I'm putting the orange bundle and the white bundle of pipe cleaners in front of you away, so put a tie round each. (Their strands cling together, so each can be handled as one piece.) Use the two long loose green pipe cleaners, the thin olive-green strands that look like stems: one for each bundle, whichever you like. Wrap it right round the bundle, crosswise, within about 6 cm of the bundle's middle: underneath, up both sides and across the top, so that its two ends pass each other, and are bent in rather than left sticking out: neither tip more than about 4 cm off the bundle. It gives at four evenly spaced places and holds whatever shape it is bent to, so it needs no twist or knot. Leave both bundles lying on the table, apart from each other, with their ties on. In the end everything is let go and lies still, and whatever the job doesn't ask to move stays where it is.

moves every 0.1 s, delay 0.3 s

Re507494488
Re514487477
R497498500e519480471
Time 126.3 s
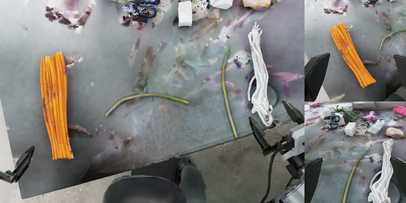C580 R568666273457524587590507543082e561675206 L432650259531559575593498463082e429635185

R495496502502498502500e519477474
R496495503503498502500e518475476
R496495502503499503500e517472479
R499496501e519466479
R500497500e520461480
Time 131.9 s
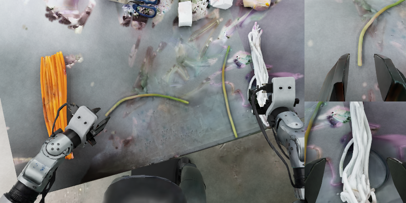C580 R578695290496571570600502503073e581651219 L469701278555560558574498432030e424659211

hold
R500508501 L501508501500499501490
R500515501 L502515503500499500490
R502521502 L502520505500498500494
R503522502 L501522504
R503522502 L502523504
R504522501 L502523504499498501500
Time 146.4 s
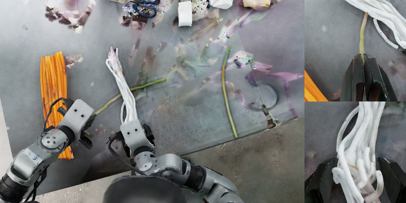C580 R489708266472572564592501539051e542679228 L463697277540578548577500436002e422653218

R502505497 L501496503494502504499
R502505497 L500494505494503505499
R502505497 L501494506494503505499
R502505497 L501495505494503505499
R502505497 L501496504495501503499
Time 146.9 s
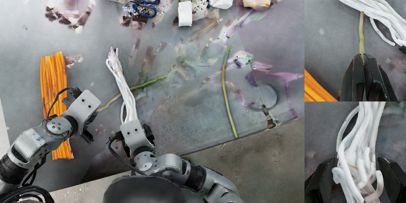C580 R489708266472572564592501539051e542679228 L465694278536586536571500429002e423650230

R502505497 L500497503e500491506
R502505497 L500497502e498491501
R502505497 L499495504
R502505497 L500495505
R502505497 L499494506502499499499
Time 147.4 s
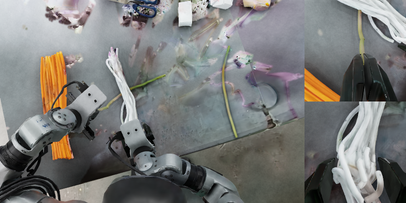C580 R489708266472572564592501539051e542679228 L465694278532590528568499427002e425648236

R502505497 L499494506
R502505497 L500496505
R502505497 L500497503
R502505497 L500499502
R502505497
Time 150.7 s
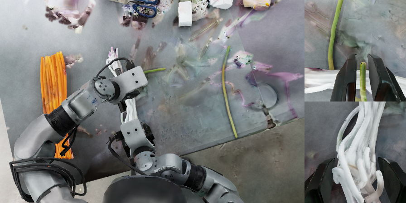C580 R489708266472572563592501539051e542679228 L492704294552583520539498408014e440654254

R502505497 L505475501498509505500
R502505497 L513475505498512508516
R502505497 L517486506497511508516
R502505497 L513496506497508507509
R502505497 L509501507497504505500
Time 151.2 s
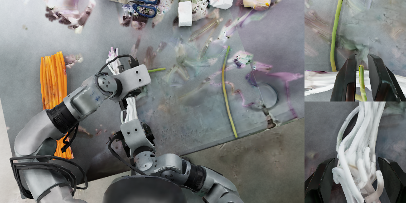C580 R489708266472572563592501539051e542679228 L494698295549586515530500404021e443650257

R502505497 L508503508499503504500
R502505497 L511503508499503503500
R502505497 L508502509500502502500
R502505497 L507501508500502502500
R502505497 L506500507
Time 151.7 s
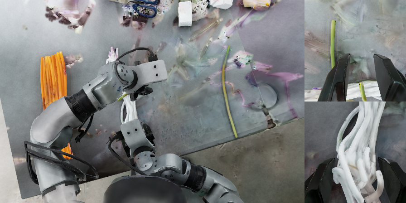C580 R489708266472572563592501539051e542679228 L501698296544590507520498402029e452647262

R502505497 L505499507501502502500
R502505497 L506499507
R502505497 L506499507501502502500
R502505497 L503499505
R501505497 L500498504
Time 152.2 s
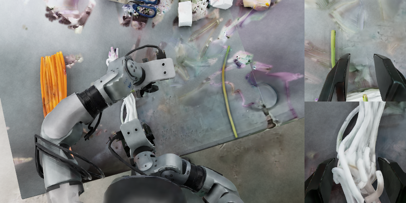C580 R489708266472572563592501539051e542679228 L505699298542591504516497401029e457646263

R501505497 L499497504
R502504497 L499496504
R501504497 L499496504
R501504497 L500497503
R502505497 L500498502
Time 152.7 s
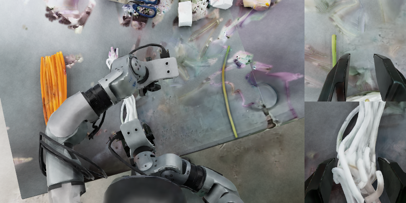C580 R489708266472572563592501539051e542679228 L505700299541591504515497401029e459646264

R501504497
R501504497
R502504497
R501504497
R501504497
R502505497
R502505497 L503506513506499499493
R501504497 L506512525513499498493
R502505497 L508518529515499497495
R502505497 L507520526513500498500
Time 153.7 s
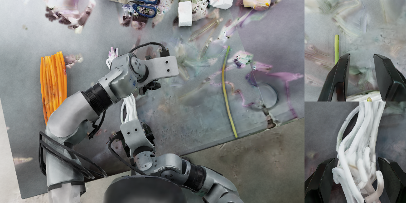C580 R489708266472572563592501539051e542679228 L506699300541591506515500401027e461647264

R501504497 L506519518507500498500
R501504497 L505519511503500499500
R502505497 L500515505
R502505497 L498509501
R501504497 L498504499500500501478
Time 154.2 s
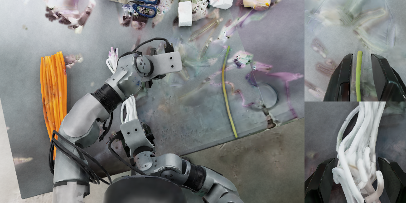C580 R489708266472572563592501539051e542679228 L510706310544587520516514402022e465651263

R501504497 L499504497499500501478
R502505497 L499504497499500501491
R502505497 L499503498
R502504497 L499503498
R501505497 L500502498
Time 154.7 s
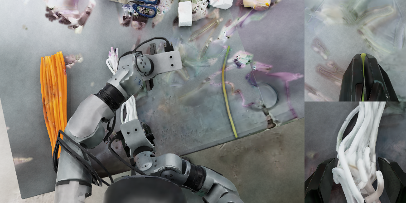C580 R489708266472572563592501539051e542679228 L510708311544587521517515403003e467652263

R502505497 L503502493
R502505497 L505502489
R501504497 L507502485
R502505497 L508501484
R502505497 L507496487500501490498
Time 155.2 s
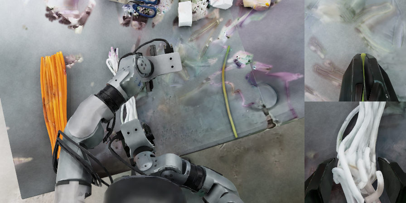C580 R489708266472572563592501539051e542679228 L509709310543588521516515403003e466652263

R501504497 L505492491501501481498
R502505497 L502490495502501475498
R502505497 L502490496502500474498
R502505497 L502490496501501474498
R502505498 L501490495501501474498
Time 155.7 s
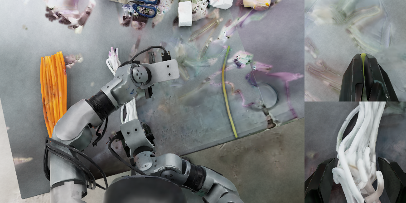C580 R489708266472572563592501539051e542679228 L510708307552582524518517403003e459655261

R502505497 L502494495500501483498
R502504497 L504496496499501491498
R502504497 L503499496498501497514
R502505497 L503499497498500497508
R502505497 L502499498
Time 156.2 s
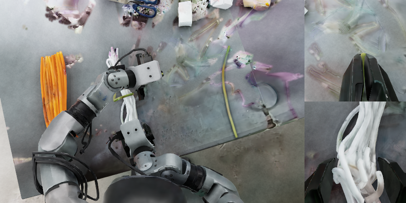C580 R489708266472572563592501539051e542679228 L510704306574561527523514404003e450661256

R502505497 L503497500
R502505497 L502496500
R502505497 L501497500
R502505497
R502505497 L500501501497501507500
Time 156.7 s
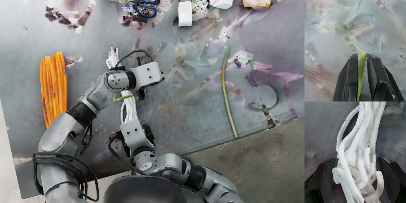C580 R489708266472572563592501539051e542679228 L510705305576561525523512403011e450661255

R502505498 L500502500494503513500
R502505497 L500504500491504519500
R502504497 L498508499490503520500
R501504497 L497509499490502521500e526487512
R502505497 L493509500491502522500
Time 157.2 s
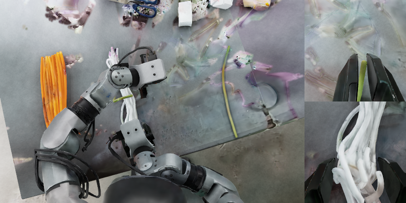C580 R489708266472572563592501539051e542679228 L512703305571568519518509402011e454658258

R502505498 L492507502491501522500
R502504498 L492504504492502522500
R502504497 L492506502495501515500
R501504497 L488505504498499509500
R502505497 L489503504500498504490
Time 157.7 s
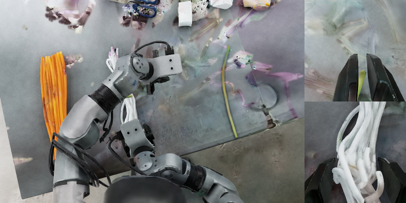C580 R489708266472572563592501539051e542679228 L514704304553585506511500401011e465652263

R502505497 L494501503501499503490
R502505497 L496500503501500503500
R502505498 L496501503501500503500
R502505497 L497500503
R502504497 L498500502
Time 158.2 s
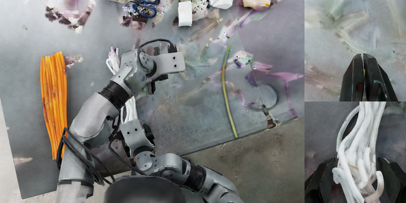C580 R489708266472572563592501539051e542679228 L512706304545589502512497401002e470650263

R502504497 L497490501502498493499
R502505498 L495481501503496485499
R502505498 L496474498504495478499
R502505497 L502472494504497475499
R502504497 L499471495504496474499
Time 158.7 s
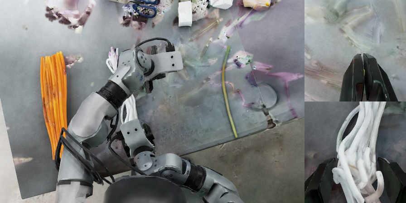C580 R489708266472572563592501539051e542679228 L509705306545589505513499401002e468650263

R501504498 L497470496505496474499
R502505497 L495471495506496474499
R502505497 L489472496507495475499
R501504497 L492476497506496479499
R502504498 L495480499505497484499
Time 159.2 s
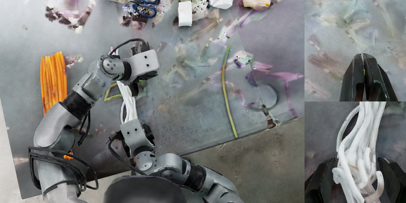C580 R489708266472572563592501539051e542679228 L504695304573567515522498402002e448655257

R502505498 L497485499504498488499
R502504497 L497486499504498489499
R502504497 L496486499504498489499e495510489
R502504497 L496487499503498489499e496510490
R502505498 L498488500503499492499
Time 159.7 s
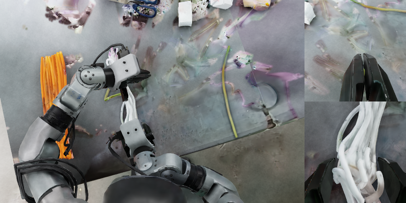C580 R489708266472572563592501539051e542679228 L501691303583552521526498403002e441658251

R502505497 L500491500503500496499
R502505497 L502492500502501497499
R502504498 L502493500502501497499
R502505498 L502493500502501497499
R502505498 L502493501501500497499
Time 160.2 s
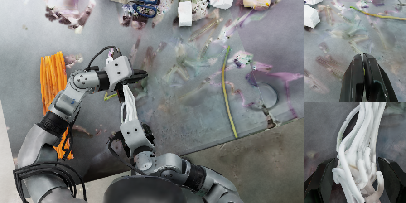C580 R489708266472572563592501539051e542679228 L499689302586545524528498404002e439661248

R502504497 L502494500
R502504497 L502495500
R502504497 L502497499
R502505497 L502498499
R502505497
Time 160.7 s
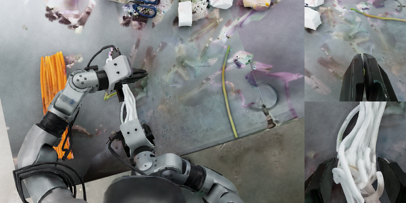C580 R489708266472572563592501539051e542679228 L499688303586543525529499404002e439661248

R502505497
R502505497
R502505497
R502505497
R502505497 L488497504495499501509
R502505497 L477493508491498501500
R502505497 L466494513487496501500
R502505497 L462498516486495501500
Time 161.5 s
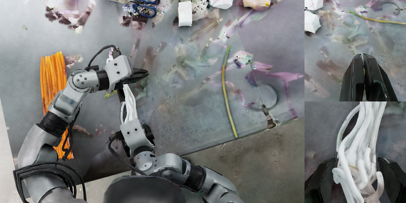C580 R489708266472572563592501539051e542679228 L500687302588542524527498404002e439660248

R502505497 L463508509488494503500
R502505497 L464516501491494505500
R502505497 L470524492497495508500
R502505497 L472530488499495510500
R502505498 L482524490500497509500
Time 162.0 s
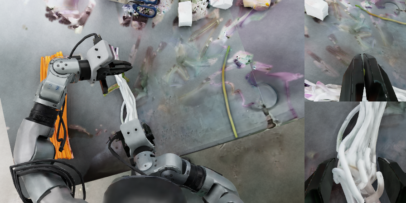C580 R489708266472572563592501539051e542679228 L487686306586546520531483406003e438656250

R502504498 L487522492502498509500
R502504498 L489523494503498509500
R502504498 L488525493502497509500
R502504498 L489522495502498508500
R502504498 L491520496501498508500
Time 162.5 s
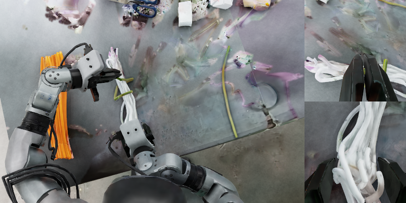C580 R489708266472572563592501539051e542679228 L481692303582552524535488407003e434657246

R502504498 L493519497501499507500
R502504498 L493519497500498507500
R502505498 L493520497499498507500
R502504498 L494521496499499507500
R502504498 L494521496499499506500
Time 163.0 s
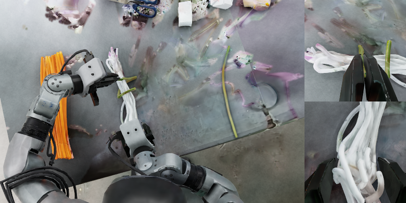C580 R489708266472572563592501539051e542679228 L479697302578556528537496407002e433658244

R502504498 L494518495498499505500
R502504497 L494516495497499504500
R502504498 L494514495496499504500
R502504498 L494514495496499504500
R502505497 L493513495496498504500
